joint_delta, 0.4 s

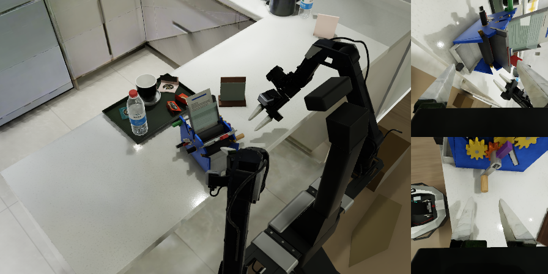R joints 5 122 -52 -8 45 -68, 369 -171 80, 24 74 -62, 97 -19 16, 38. L joints -59 105 -23 -46 38 -99, 269 88 151, 84 -23 -50, 41 -35 85, 98. Camera -235 649 1148, 48 -45 -75, -69 -73 0

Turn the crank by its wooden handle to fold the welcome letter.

R502499512488489496501 L488508500505516486501
